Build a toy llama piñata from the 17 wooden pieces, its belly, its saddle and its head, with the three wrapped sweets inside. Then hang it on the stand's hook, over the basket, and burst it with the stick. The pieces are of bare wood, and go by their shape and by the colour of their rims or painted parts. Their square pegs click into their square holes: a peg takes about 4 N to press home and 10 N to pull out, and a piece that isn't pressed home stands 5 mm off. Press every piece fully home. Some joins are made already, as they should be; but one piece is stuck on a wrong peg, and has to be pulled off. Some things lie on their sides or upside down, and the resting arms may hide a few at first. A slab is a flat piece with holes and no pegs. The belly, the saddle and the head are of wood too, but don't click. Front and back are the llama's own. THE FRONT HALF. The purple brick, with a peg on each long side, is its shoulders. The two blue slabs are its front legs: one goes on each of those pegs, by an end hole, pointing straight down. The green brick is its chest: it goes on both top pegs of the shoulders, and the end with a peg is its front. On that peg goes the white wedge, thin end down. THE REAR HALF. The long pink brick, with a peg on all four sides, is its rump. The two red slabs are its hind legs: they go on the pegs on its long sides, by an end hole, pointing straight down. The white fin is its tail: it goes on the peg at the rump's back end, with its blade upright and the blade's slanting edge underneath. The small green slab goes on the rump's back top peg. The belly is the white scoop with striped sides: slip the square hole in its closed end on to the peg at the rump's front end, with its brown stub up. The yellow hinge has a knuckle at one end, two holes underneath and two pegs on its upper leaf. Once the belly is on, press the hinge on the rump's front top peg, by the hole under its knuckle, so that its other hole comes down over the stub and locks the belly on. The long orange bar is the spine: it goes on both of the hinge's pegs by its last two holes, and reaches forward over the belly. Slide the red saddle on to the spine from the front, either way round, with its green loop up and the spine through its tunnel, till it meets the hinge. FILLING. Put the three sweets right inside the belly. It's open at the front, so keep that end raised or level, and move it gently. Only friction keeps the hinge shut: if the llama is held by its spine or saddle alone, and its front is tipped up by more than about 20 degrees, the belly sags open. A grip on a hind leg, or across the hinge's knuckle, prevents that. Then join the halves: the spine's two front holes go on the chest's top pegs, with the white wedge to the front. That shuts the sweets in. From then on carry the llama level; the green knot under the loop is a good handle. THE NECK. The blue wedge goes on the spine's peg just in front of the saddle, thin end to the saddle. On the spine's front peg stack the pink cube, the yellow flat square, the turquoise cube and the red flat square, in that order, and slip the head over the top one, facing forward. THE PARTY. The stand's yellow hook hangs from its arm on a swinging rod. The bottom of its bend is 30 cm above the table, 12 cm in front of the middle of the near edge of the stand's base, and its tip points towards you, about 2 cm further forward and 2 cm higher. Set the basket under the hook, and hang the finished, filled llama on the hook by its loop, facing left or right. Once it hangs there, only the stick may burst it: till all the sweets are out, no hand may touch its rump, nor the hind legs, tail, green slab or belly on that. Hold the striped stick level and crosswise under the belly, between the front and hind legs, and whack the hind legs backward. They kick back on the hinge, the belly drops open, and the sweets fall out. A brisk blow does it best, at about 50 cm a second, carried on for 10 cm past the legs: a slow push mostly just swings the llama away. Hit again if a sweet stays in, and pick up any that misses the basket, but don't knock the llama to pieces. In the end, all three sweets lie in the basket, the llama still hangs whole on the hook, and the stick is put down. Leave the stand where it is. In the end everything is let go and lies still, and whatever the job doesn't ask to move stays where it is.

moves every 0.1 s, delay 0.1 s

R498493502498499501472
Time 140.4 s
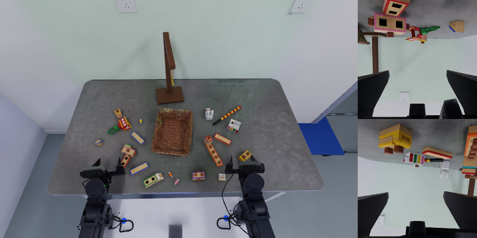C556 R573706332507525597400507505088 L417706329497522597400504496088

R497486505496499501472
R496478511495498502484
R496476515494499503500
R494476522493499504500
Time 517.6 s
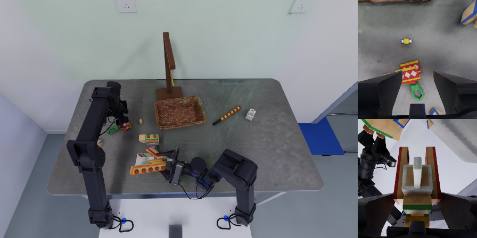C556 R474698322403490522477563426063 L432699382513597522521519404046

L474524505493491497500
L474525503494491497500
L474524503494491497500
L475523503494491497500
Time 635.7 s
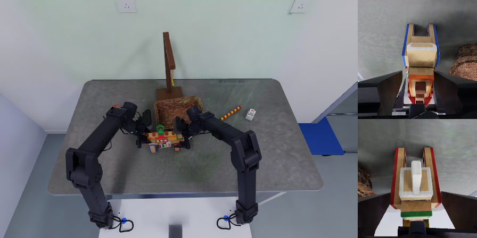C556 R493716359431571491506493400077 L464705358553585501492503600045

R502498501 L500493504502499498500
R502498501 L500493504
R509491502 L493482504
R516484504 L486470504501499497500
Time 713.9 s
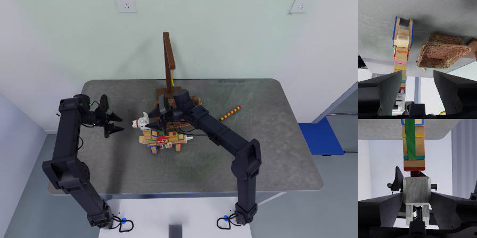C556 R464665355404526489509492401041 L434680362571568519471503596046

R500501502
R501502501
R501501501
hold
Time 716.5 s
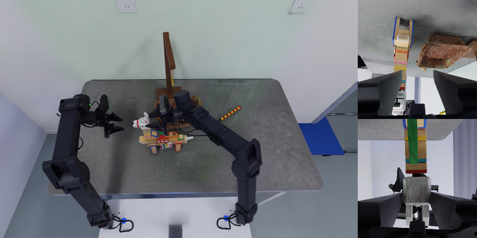C556 R464666356404526491508493401041 L434680362571568519471503596046

R500504500
R500504500
R499503499
R499503499
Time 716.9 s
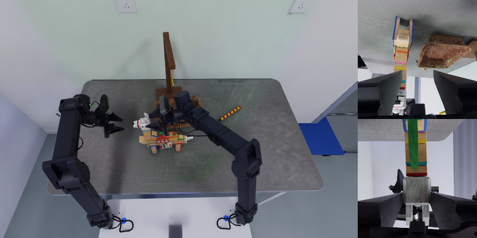C556 R464668356404526491508493401041 L434680362571568519471503596046

R499503500
R499503499
R500503499
R500503499
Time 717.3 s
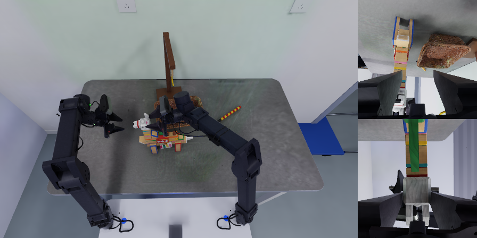C556 R464668356404525491508493401041 L434680362571568519471503596046

R500502499
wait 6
R500503499
R500504499
R500506500
R500507500
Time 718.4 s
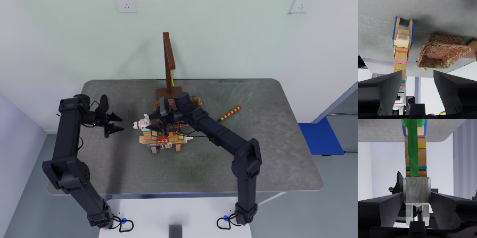C556 R464669356404526490508493401041 L434680362571568519471503596046

R500505500
R500502500
R500501500
hold
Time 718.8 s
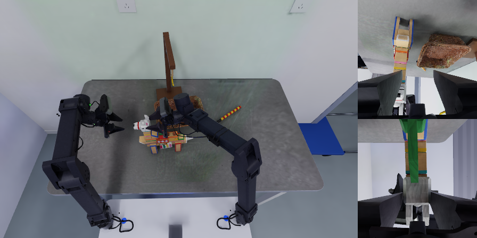C556 R464670356404526490508493401041 L434680362571568519471503596046

hold
hold
R499501500500500499516
R500501500500500499516
R500501500500500499513
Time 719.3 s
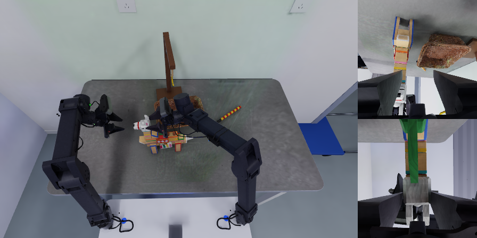C556 R464671356404526490508493401048 L434680362571568519471503596046

hold
R499498501
R499498502
R499498502
R512495504500501500500 L503494489497499504492
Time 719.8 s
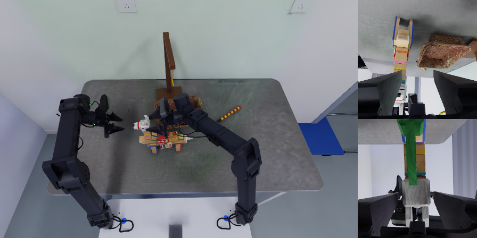C556 R464671355404527490508492401055 L434680362571568519471503596046

R524491506499502499500 L505489477495498508492
R527491513495506497479 L506487466493495513495
R521494517492510494479 L505490463492493516500
R512498513493508495488 L502497473493494512500
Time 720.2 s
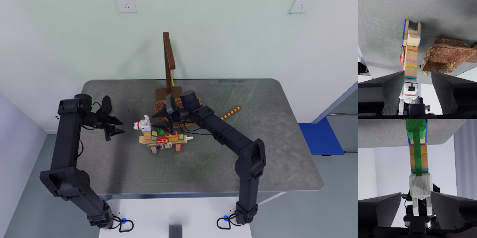C556 R472669360405530494502486401036 L437674351560578517468504595039

R509500515492510494500 L501506481493493513500
R509502519490513492500 L503512484492491516500
R511506523488516491500 L505512486495488518500
R512511522487516491500 L504513491498486519500
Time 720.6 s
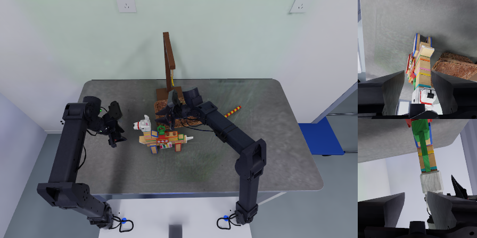C556 R475669364407536501490477403035 L440676345547587514461506592039

R513514522487517491500 L503512497501484518500
R514514522487517491500 L503512501504482517500
R515514522488517492500 L504508504508481514500
R516515521488517492500 L506506506510481512500
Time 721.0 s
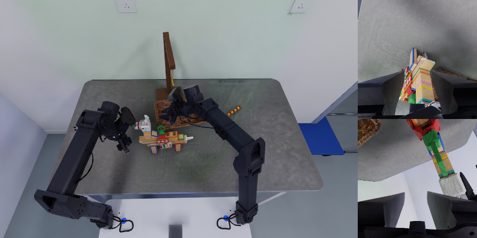C556 R479674372413548512468464412035 L443681341523595519447496584039

R517516520488518492500 L507503508513481509500
R518516520489518492500 L508501509515481508500
R519516520490518492500 L509497509517481505500
R520517519490518493500 L510495509518481502500
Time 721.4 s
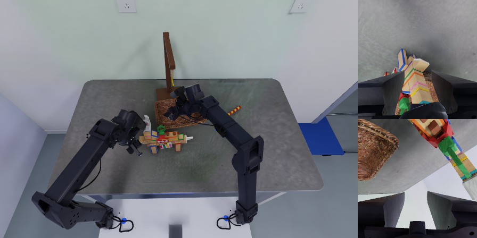C556 R485680379422559521447456427035 L448683341506594535434477571039

R521516518490519493500 L511493509519481499500
R522516518490519493500 L512492509519482497500
R523515517491519492500 L512490509520483495500
R524516516491519492500 L513489508520484494500
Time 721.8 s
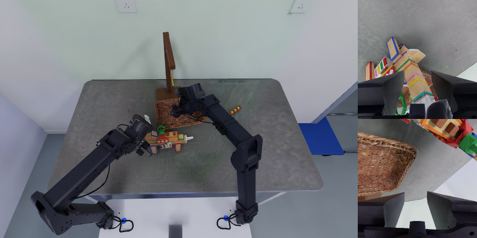C556 R492687385433569528429453447035 L454682342497585553422465552039

R525516516492520493500 L514488507520484492500
R526516515492520493500 L514488506520485490500
R527515515492520493500 L513488506520485488500
R528515513493520492500 L514488505520486487500
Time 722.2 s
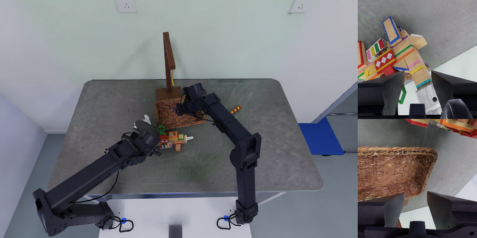C556 R500693390447578533415456470035 L460681342495572569413463532039

R529515512494520492500 L515489504519486486500
R529514512494521492500 L515489504519487485500
R530513512494521492500 L515493505518488484500
R531513510495521492500 L517496505517488484500
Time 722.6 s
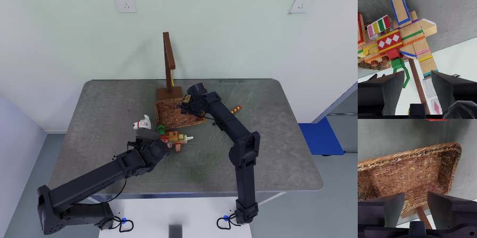C556 R510699394463586536408462495035 L467680341495557582405473514039

R532513509496521492500 L519504509516488484500
R532512509496521492500 L520510513516488484500
R533513508496521492500 L517514518515489485500
R534512507497521491500 L513513521513490485500
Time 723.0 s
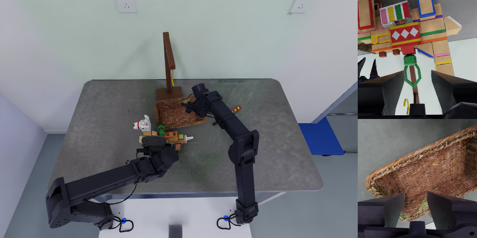C556 R520704396480591537407471521035 L475686344494544590401488500039

R535511506498522491500 L506504515509493490500
R535510505498522490500 L500496508506495495500
R535509505499521490500 L496493503504497498500
R536510503499521490500 L495495502503497499500
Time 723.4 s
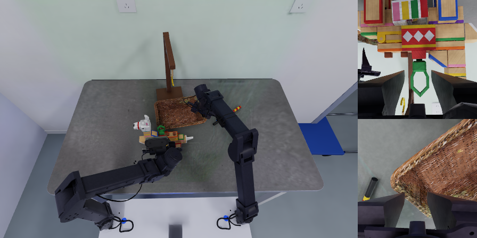C556 R531709398498593536412481545035 L479690348494538592400498494039

R536509503500521489500 L495496502503497500500
R537509502501522489500 L496495502503497500500
R537511501502521489500 L495495502502497500500
R535512501502519489500 L495496502502497500500
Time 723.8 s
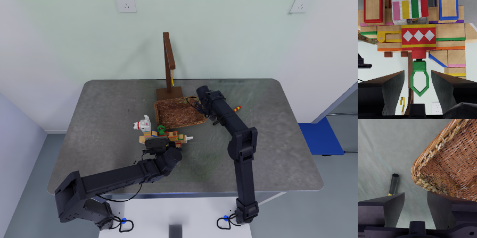C556 R543713398517593533425491565035 L479690348494537593400499494039

R526510501502514491500 L496496502502497500500
R520509501502510493500 L496495502502497500500
R517508503502508494500 L496495502502497500500
R516508503502507494500 L496496501503497500500
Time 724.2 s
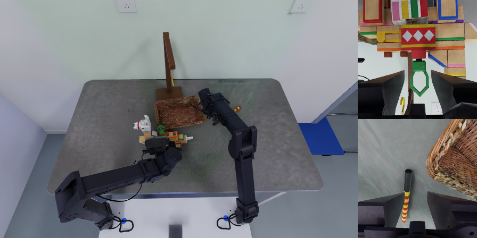C556 R550717398529591530435495576035 L479690348494538592400498494039

R516507502501507494500 L496496501503497499500
R514505502502506495500 L496496502503497499500
R512504502502505495500 L496496502502497500500
R511503502502504495500 L496496502502497500500
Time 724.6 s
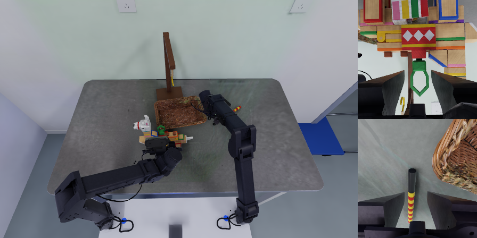C556 R554721399534590529440497580035 L479690348494537593400499494039

R511503502501504495500 L495496502502497500500
R512504502501504496500 L496496502502497500500
R510502501501503496500 L496496502502497500500
R508499501501502496500 L496496501502497500500
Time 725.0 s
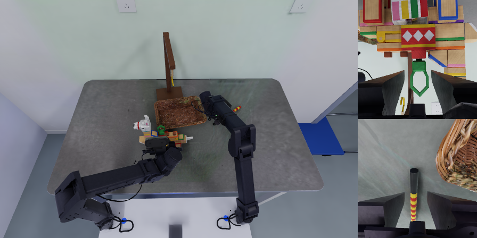C556 R556723399536589528442498582035 L479690348494537593400498494039

R507498501501502496500 L496496501502497499500
R506498501501502497500 L496496502503497499500
R505498501501502497500 L496495502503498500500
R505497501501501497500 L496495502502498500500
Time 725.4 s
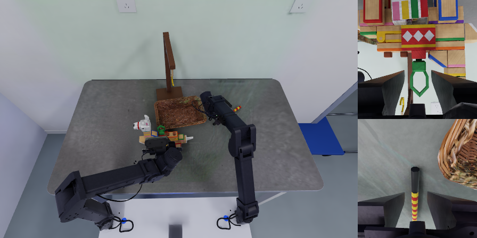C556 R557723399537589528443498582034 L479690348494537593400499494039

R505498501501501497500 L496496501502497500500
R505498501501501497500 L496496501502497500500
R505498501501501497500 L496495502502497499500
R505497501501501497500 L496495502502498500500
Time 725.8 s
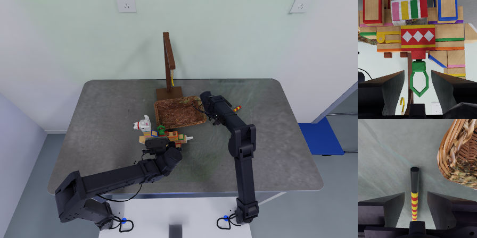C556 R557723399537589528443497582034 L479690348494537593400498494039

R505497500501501497500 L496495502502498500500
R504498500 L496495501502498500500
R504498501 L497496501502498499500
R504497501 L497496501502498499500
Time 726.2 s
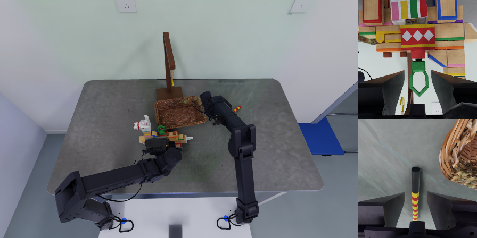C556 R557723399537588528443498582034 L479690348494537593400498494039

R504497501 L497496501502498499500
R504497501 L497496501502498499500
R504497501 L497496501502498499500
R503497501 L497497501502498500500
R502497500 L497497501
R502498500 L498498501
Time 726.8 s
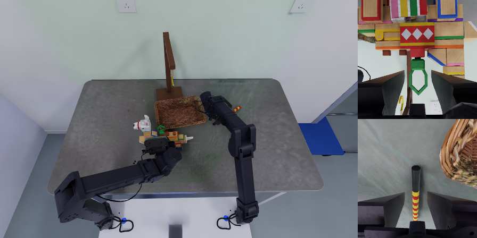C556 R557723399539588528444498582034 L478689348493536593400499493039

R502498500
R501498500 L499499501
L498499501
R501498500 L498499501
R501498500
R502498500
R501499500
hold
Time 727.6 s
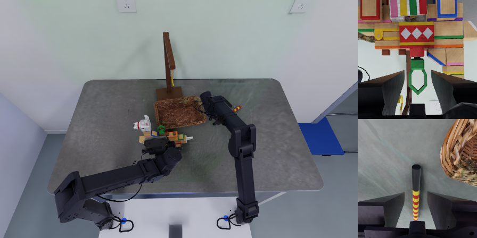C556 R558723399539588529444498583034 L478689348493536593400499493039

hold
hold
hold
R505506501500501499500 L500503507501499499500
R509513502500502498500 L500506513
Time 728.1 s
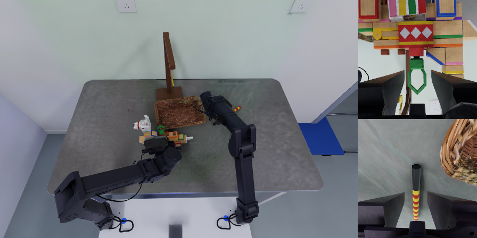C556 R558723399539587529444498583034 L478689348492535593400499492039

R509515503 L500508517501500499500
R507514503 L502508517
R504510503 L503507515
R502508503 L503506511
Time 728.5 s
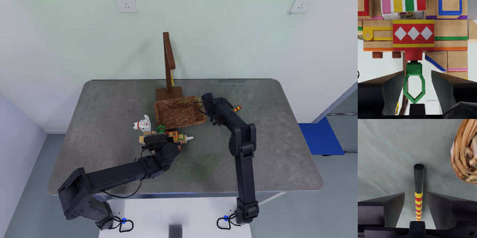C556 R561727400541587528446498584034 L476691354490534594401500490039

R502509502 L504504507
R503510502 L504503504
R503511502 L504502503
R503511502 L504501503
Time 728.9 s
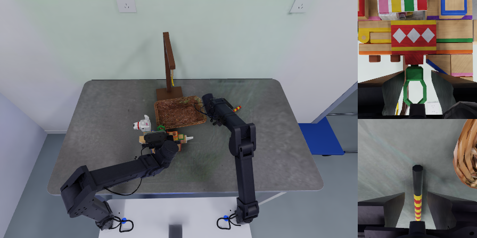C556 R562729401541587529446498584034 L476692357491534594400499490039

R502508502 L504501502
R501507502 L504501501
R501507501 L504501500
R500506501499499501466 L503501500500501499461
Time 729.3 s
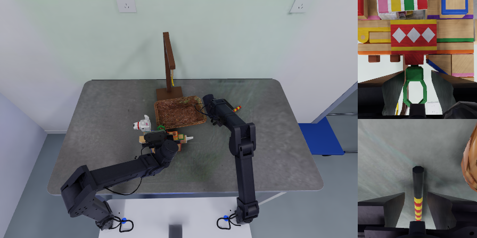C556 R563731402541586528446498584034 L476692357491534594400499490039

R500505500499499501466 L502501500500501499461
R499504500499499501481 L502501500500501500472
R499504499499499500487 L503501500500501500472
R499504499499499500487 L502501500500501499472
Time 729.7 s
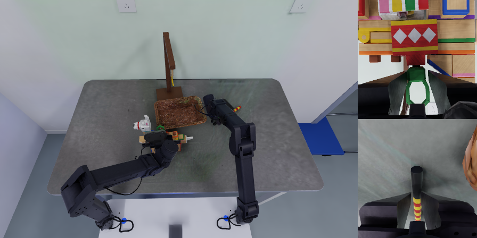C556 R563731402541586529446498584014 L476692357491534594400500491029

R499504499499499501487 L502501500
R499504499 L502501500
R499504499 L502501500
R499504499 L502501500
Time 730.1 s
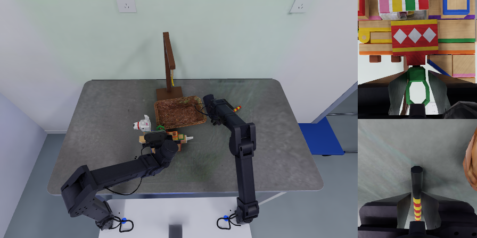C556 R563731402541586529446498584014 L476693358491534594400500491029

R499504499 L502501500
R499504499 L502501500
R499504499
R499504499
R499504499
R499504499
R499504499
R499503499
R499504499
R499504499
R499499499 L501496500
R499495499 L501491500
R500488499 L500483500
R501481499 L500475500
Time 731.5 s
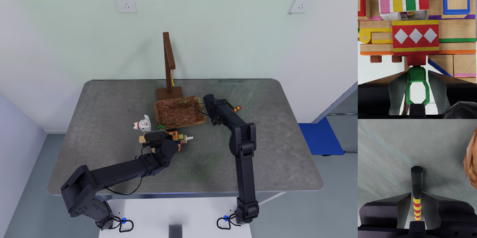C556 R563731402541587529445498584014 L477692358492535593400499492029

R504474499 L498465500
R507469499 L495456501504496499490
R510468498 L492451502505494499490
R511469496 L490452502505494499490
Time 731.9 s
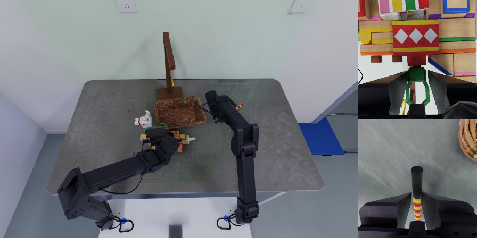C556 R564723401540587528445499584014 L479685357496539592400498497028

R511472496 L489457502506494499490
R511475496 L489460502506494499490
R507484498 L490469502506494499490
R503492499 L490477502506494499490
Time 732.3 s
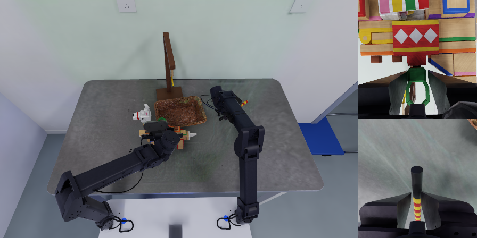C556 R569714400540587528445499584014 L479676357497539592400499497028

R500496500 L490481502506494499490
R499496501 L490481502506494499490
R499496501 L490481502506494499490
R499495501 L490481502506494499490
R499496501 L490481502506494499490
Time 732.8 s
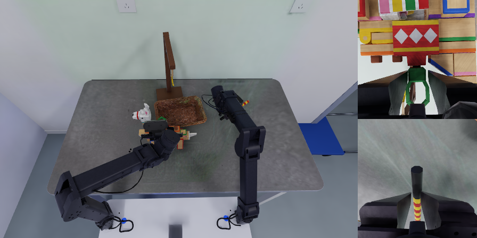C556 R569713399540587527445499584014 L479676357496540592400498497028

R499496501 L490480503506494499490
R499496501 L490480503506494499490
R499495501 L490480503506494499490
R499495501 L491480503506494498490
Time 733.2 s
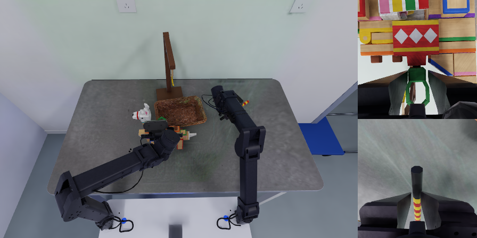C556 R569713399540587527445499584014 L479676357496540592400498497028

R499496501 L491480503506494498490
R499496501 L491480503506494498490
R499496501 L491481503506494499490
R499496501 L491481503506494499490
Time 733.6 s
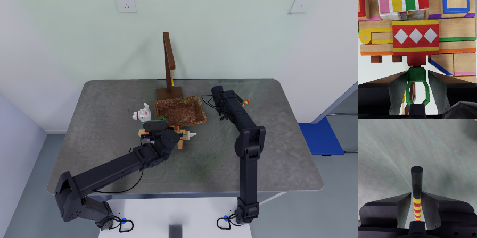C556 R569713399540587527445499584014 L479675357496540592400498497028

R500500500500500500490 L500500500500500500490
hold
L498496501
L493487503505495499490
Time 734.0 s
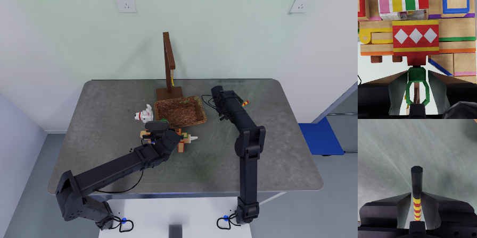C556 R569714399540588527445499584014 L481679356500544590400497501028

L492483504506494499490
L492483504506494499490
L491483504506494499490
L491482504506494499490
L492482504506495499490
L492482504506495499490
L492482504506495499490
L492482504506494499490
L492482504506494499490
L492481504507495499490
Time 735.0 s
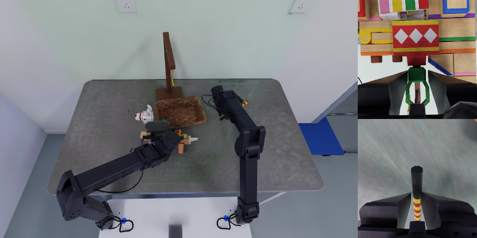C556 R569714399540588527445499584014 L481680356500545589400497501028

L492481504507495499490
L492481504507494499490
L492481504506494499490
L491481504506494499490
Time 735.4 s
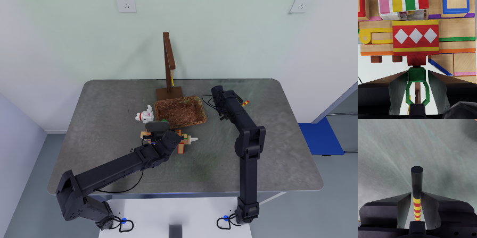C556 R569714399540587527445499584014 L481680356500545589400497502028

L491482504507494499490
L491482504507494498490
L491481504507494498490
L491481504507494499490
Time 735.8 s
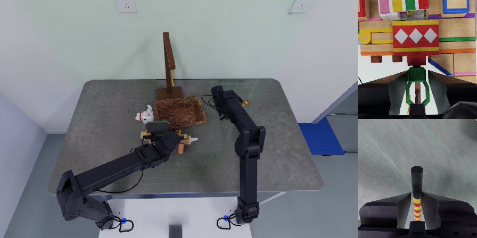C556 R569714399540587527445499584014 L481680356500545589400497502028

L491481504507494499490
L491481504507494499490
L491481504507494499490
L491481504507494499490
L492483504506495499490
L494488503504496499490
